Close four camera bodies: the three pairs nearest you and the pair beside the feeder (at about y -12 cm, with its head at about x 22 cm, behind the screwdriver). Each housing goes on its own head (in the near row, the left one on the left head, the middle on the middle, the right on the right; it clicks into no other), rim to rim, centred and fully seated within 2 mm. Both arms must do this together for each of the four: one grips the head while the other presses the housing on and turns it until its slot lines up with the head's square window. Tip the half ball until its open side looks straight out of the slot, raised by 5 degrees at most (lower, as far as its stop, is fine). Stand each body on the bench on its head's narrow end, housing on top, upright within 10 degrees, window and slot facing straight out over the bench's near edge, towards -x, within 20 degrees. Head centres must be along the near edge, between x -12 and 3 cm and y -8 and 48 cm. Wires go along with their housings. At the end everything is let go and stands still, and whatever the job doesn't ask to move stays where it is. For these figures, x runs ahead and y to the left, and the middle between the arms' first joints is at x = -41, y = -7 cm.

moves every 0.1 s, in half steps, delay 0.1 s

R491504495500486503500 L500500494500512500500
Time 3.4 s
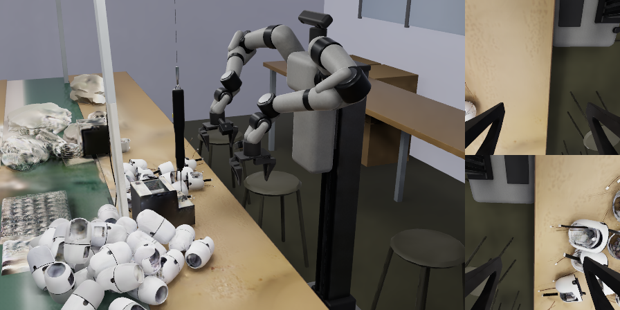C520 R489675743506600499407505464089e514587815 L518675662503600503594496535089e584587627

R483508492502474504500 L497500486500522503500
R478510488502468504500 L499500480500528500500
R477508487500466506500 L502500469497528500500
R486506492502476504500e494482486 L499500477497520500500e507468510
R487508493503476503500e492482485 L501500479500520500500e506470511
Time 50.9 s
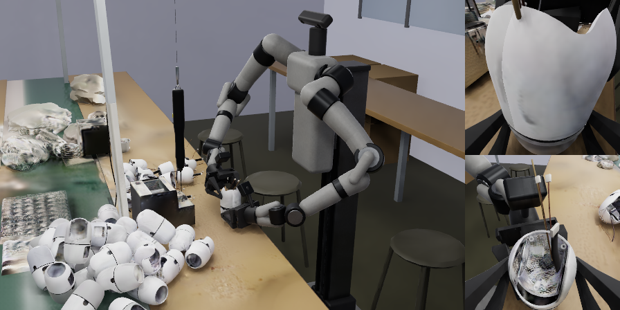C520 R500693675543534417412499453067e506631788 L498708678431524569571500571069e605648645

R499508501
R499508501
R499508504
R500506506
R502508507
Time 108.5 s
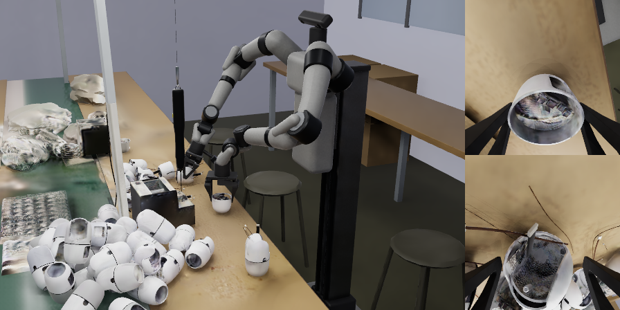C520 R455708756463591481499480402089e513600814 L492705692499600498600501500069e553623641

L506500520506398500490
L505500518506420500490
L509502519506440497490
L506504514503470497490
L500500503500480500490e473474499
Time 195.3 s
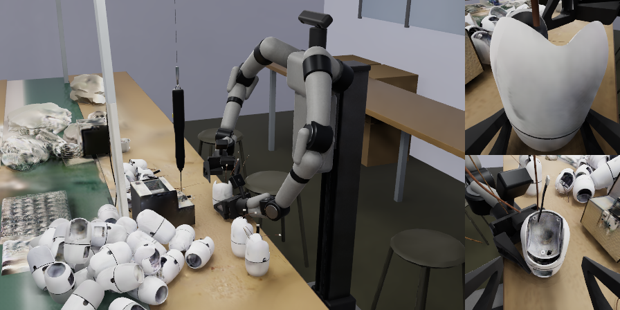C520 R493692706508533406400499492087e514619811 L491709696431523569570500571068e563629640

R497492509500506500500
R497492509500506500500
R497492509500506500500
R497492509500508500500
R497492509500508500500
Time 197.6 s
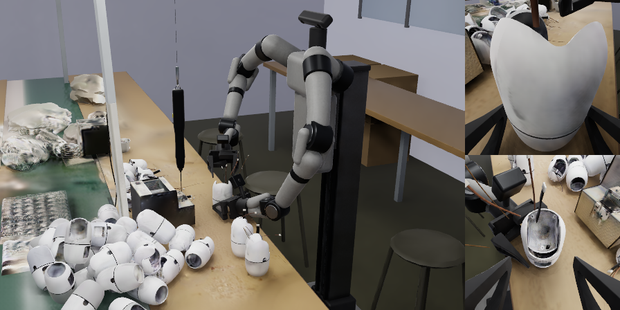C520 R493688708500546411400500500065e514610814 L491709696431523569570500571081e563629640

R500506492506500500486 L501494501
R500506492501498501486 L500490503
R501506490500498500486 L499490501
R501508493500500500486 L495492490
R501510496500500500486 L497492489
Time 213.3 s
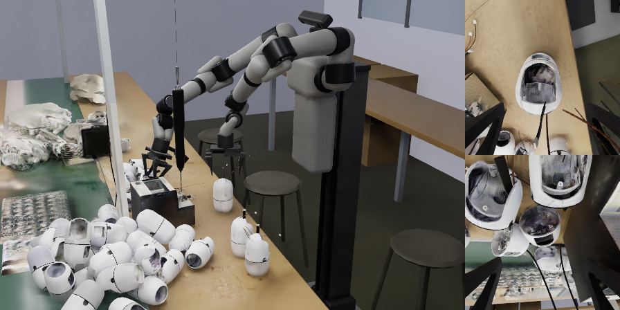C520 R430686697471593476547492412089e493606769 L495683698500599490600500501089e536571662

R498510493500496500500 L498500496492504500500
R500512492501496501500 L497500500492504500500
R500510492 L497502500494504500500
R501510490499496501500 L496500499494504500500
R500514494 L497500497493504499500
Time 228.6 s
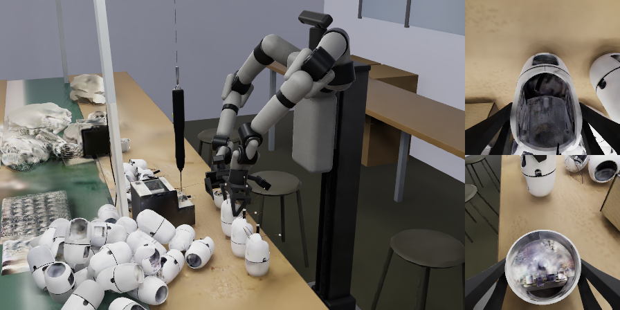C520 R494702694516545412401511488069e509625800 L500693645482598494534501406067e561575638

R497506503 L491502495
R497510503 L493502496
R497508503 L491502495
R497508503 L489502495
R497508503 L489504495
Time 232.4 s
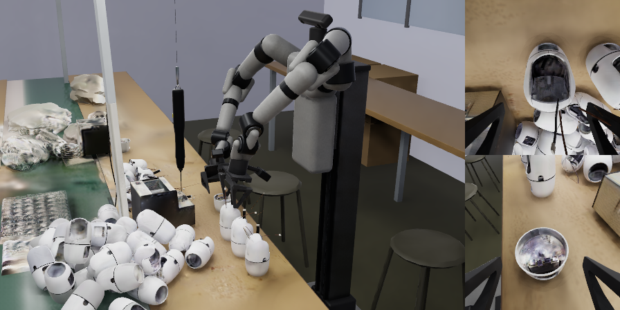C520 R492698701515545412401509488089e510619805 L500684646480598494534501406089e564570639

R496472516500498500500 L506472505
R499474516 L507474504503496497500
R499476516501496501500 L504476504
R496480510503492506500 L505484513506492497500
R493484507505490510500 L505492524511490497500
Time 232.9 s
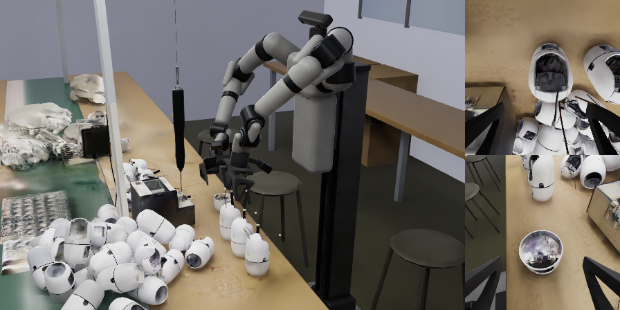C520 R491692704515546412401507487089e510613808 L501679647482598495537502407089e567567639

R492488506506488511500 L504496531514488497500
R493490507506488511500 L502496530514488497500
R495494509505490510500 L505498527511490497500
R495496506505490510500 L505502527511490497500
R496500504506488511500 L504504528513488498500
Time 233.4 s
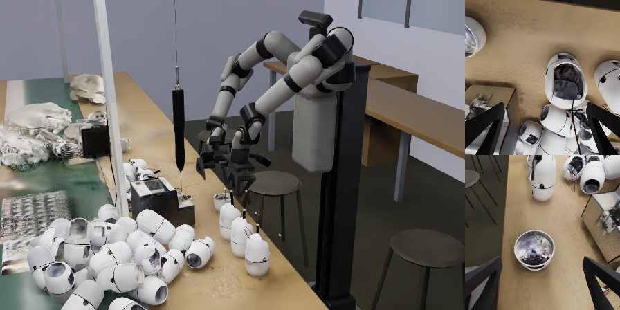C520 R488689705517550415402498479089e509609809 L502678654484599504544510411089e568567639

R493498502507488512500 L504506531514486497500
R492500500507488512500 L502506530514486497500
R493502502506490511500 L501504525513488498500
R496502499506488511500 L501504525511488500500
R492504500506488511500 L501504528513486498500
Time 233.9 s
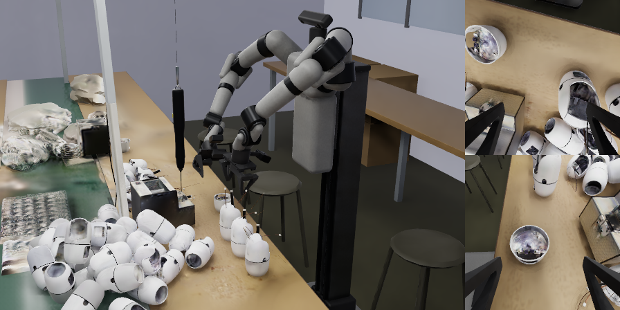C520 R486688706518555418405489471089e509607808 L503679661486598513553518417089e568568638

R490504499507488512500 L500504533514486497500
R490504499507488512500 L500504530513486498500
R491502497506490511500 L501506525510488498500
R490504499506490511500 L502506527513488498500
R489506500507488512500 L499504527514486497500
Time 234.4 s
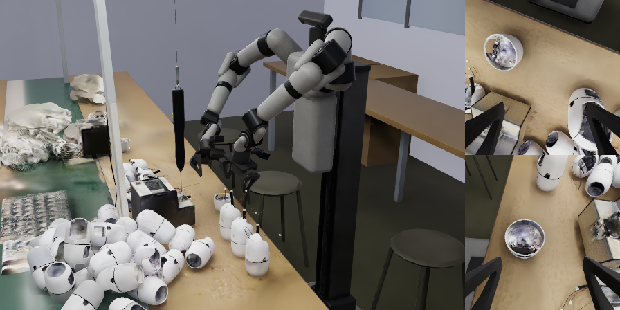C520 R484688706519560422409480463089e507606807 L504680669487597522561525425089e568570637

R487504502509486514500 L500504530517484497500
R487502499508488515500 L500506530515484498500
R490502499505492510500 L499504518511490500500
R487504499507490512500 L499504521515488498500
R483504501511484518500 L498504526520480497500
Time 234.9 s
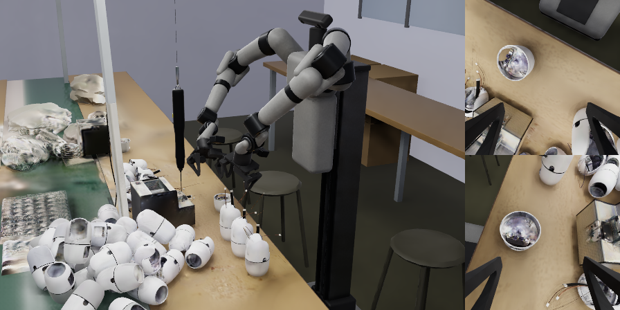C520 R482688706518565427415472454089e506604805 L505682675487594531569531434089e568573636

R483500498509484519500 L499508524520480497500
R480500498509482522500 L499510518524478495500e508528486
R479502499512478528500 L495508520530474495500
R476502499514474529500 L499512513532470495500
R476500497514474529500 L504514507532470492500
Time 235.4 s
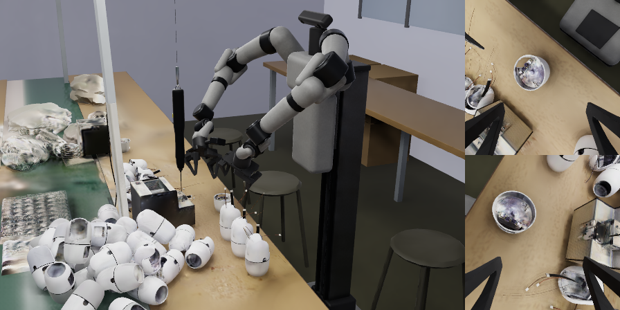C520 R476688706514575435431461440089e504602803 L505683681483587547580539455089e569579633

R474502498514476529500 L499512499531470493500
R477500498512476528500 L496512502531472493500
R477500498512474528500 L499514501531472493500
R476500499514474529500 L499514501531470493500
R476500497512476531500 L497512500531470493500
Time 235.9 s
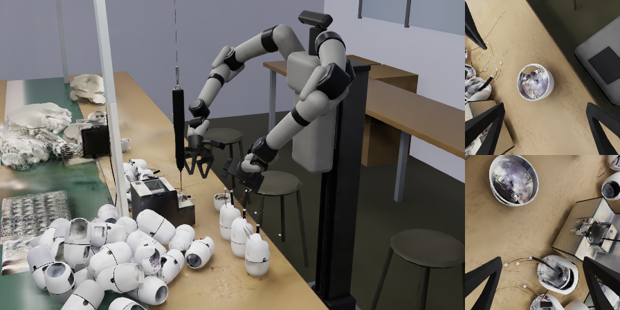C520 R470687706506583445456453423089e502599799 L505686684476573563590541486089e570587631

R476500497512476531500 L497512500531470493500
R474500498514476529500 L497512500531470493500
R474498498514476529500 L499512499531470493500
R474498495512476531500e494498489 L497512497531470493500
R474500498511476529500e494500489 L497512497531470493500
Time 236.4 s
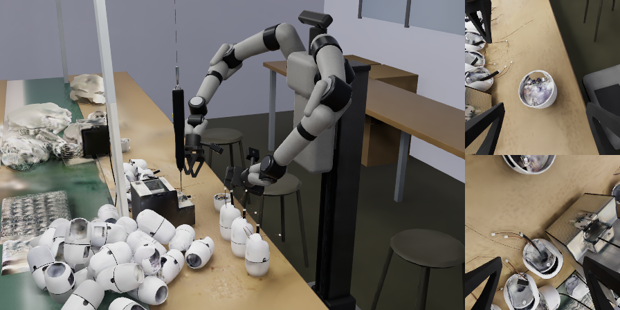C520 R464687706493589454486454412089e500597796 L505689685463557574592535519089e572595629

R474500498512476528500 L497514497531472493500
R479500494512476528500 L499514499530472495500
R473496494512476531500 L497514497530470495500
R473496497512476531500 L497512500531470493500
R472496495511476529500 L496516499531470493500
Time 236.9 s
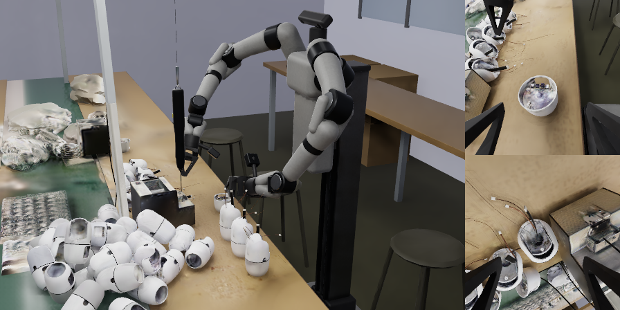C520 R458687706479590461516464408089e499596793 L505691686448539576586521547089e573604629

R473498494511476529500 L496518499531470493500
R479500494509480525500 L496522499525476493500
R484500493506484520500 L496524502520482497500
R483500495505488515500 L493520499514486500500
R483500495505490515500 L494518500513486498500
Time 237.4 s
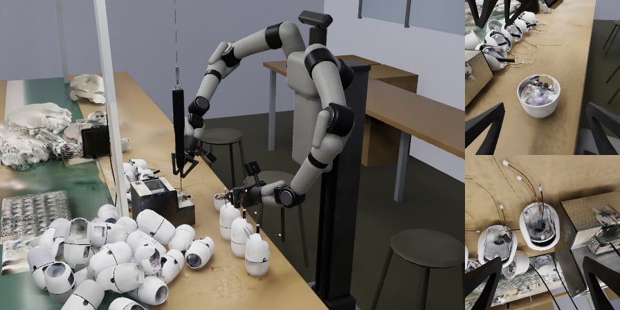C520 R453687706467587463538477410089e499594791 L504695686436527572575505565089e575614630

R489500495502494510500 L496510499507490498500
R496504493 L494510497503494500500
R494506495500498503500 L491512495
R494508495 L493514496
R496508496502498504500 L494512497
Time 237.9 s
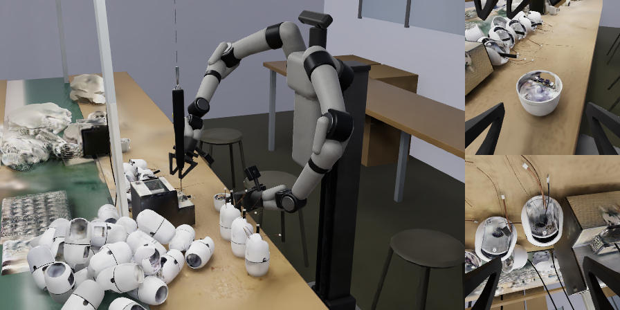C520 R451687705464586463543480412089e498595790 L504699687433525570572501569089e575618631

R498508496 L494510497
R498508496 L494510497
R496508496 L496508499
R494508497 L496510499
R496508496500500503500 L496510499
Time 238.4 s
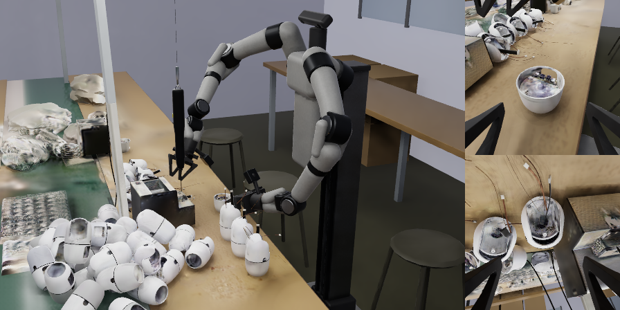C520 R451689705463586464544481412089e498595789 L503701687432525569572501570089e574620632

R494506495 L496510499501498501500
R496508493500498503500 L496508499e506516503
R496508496 L496510499
R498508496 L500512500
R498508496500498503500 L503514503
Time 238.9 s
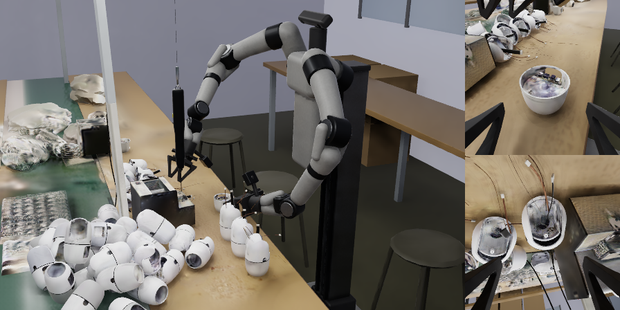C520 R450690705462585464545482412089e498596788 L502703687431523569571501571089e574623633

R498506496 L500510497
R498504496 L499506499
R498502496 L499504499
R498502496 L499504499
L498504496
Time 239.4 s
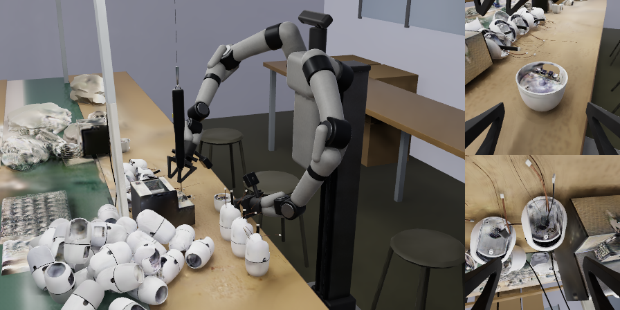C520 R450690704462585463546483413089e497597788 L502704687431523569571501570089e574624633

L500502497
hold
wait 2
R497512497501500499493 L493504504
R496524493501500499493 L488508510501500499500
R497530489501500496490 L484508515
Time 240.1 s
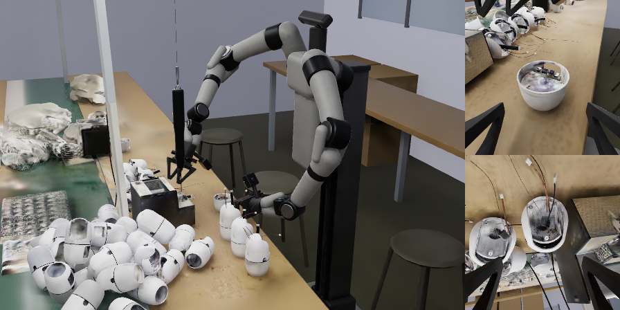C520 R449692704461585464545483412084e497598787 L502705687431523569571501570089e574625634

R498524487501500496494 L486510512
R497520489 L488510507
R500520492 L486510506
R501522493 L486508509
R500520494 L488506507501498499500
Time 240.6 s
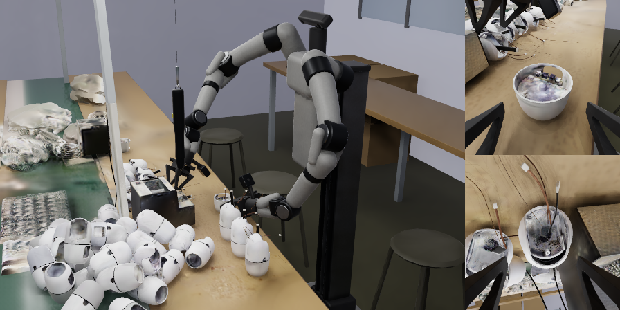C520 R448698702463586465545483412076e496602783 L499706690432523569572501570089e572627635

R498516493 L489506506
R498512493 L492508503
R500510494 L492506503
R500510494 L492506506
R498510496 L489506506
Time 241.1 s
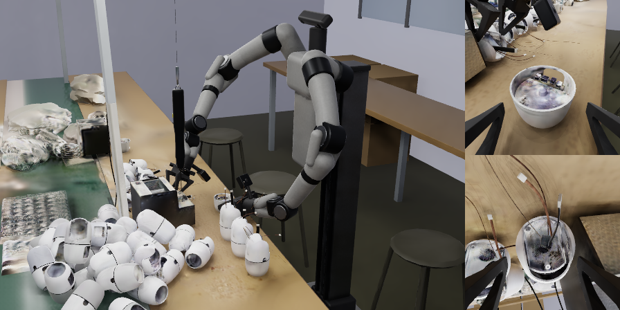C520 R448702701463586465545483412076e496605781 L497707692432523569571500570089e571629636

R501510496 L490506505
R501508496 L492504503
R498506496 L492504503
R497506497 L492504503
R497504497 L492504500
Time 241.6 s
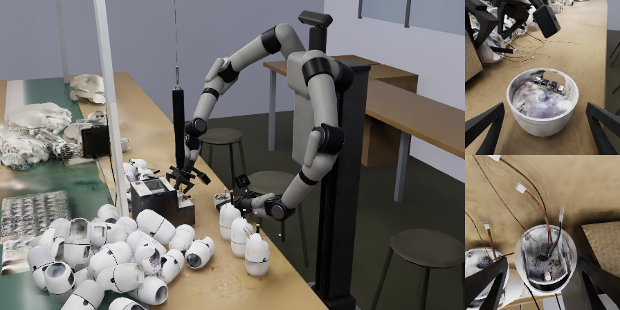C520 R448705701463586465545484412076e496607780 L495708694432523570571500570089e570630637

R498504496 L492506500
R498504496 L492506503
R498506496 L492504506
R498506496 L492504506
R498506496 L492506503
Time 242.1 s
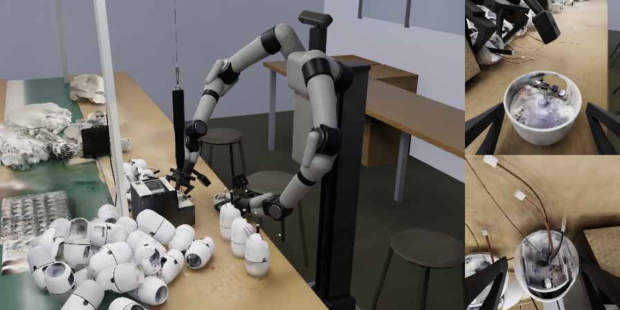C520 R448707701463586465545484412076e496609779 L494708696432523570572500570089e569631638

R498504496 L492506503
R497502497 L494504500
L496502499
R497496497 L496502496
R497496497 L496502496
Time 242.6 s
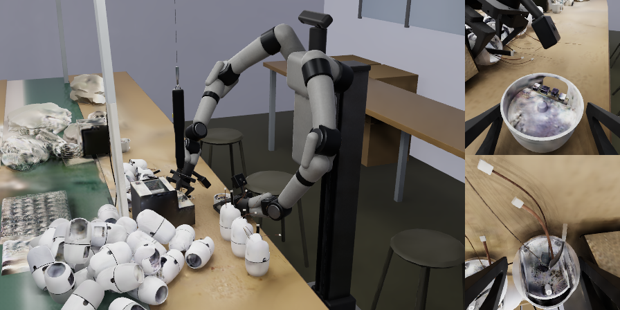C520 R448708700464586465545484412076e496610778 L493709697432523570572500570089e569632638

R497496497
hold
hold
hold
R500500500500500500493 L499500499501500499493
R500500500500500500493 L500500500501500499493
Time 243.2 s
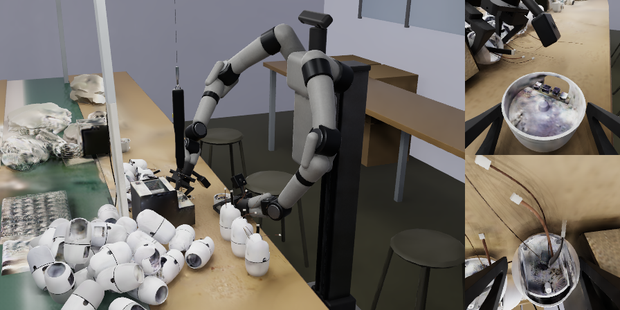C520 R448708700463586465545483412075e496610778 L493709696432523569571500570088e569632639

R500500500500500500486 L500500500500500500486
R500500500500500500486 L501500501500500500486
R500500500500500500486 L501500501500500500486
R500500500500500500493 L501500501500502500486
R500500500500500500493 L501500501500502500486
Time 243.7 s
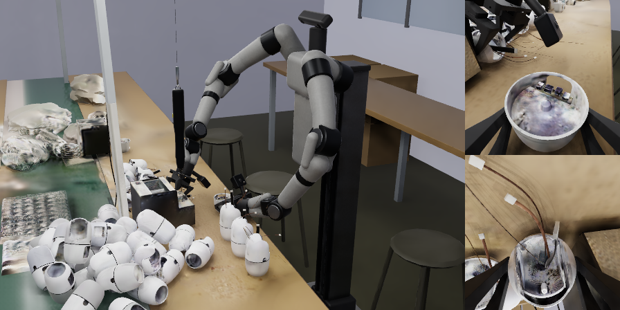C520 R448708700463586465545483412067e496610778 L492709696431523569571499571068e569632639

R500500500500500500493 L501500501500500500493
L501500501500500500493
R500488503 L500500500500500500493
R503478506
R503470508
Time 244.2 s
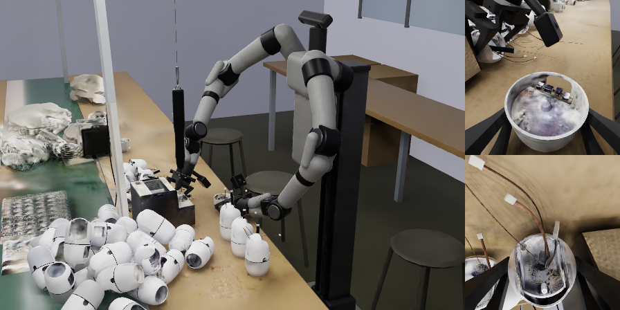C520 R449707699464586464546483413067e496609779 L492709696431523569571499571068e569632639

R498470517
R498472517
R500482514
R500482514
R502478515
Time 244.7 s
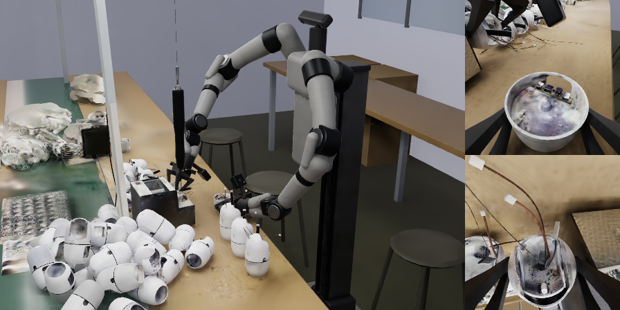C520 R449700700463585463546482413067e496604782 L492709696431523569571499571068e569632639

R500472514
R498470514
R500472514
R503478514
R506478514503504494490
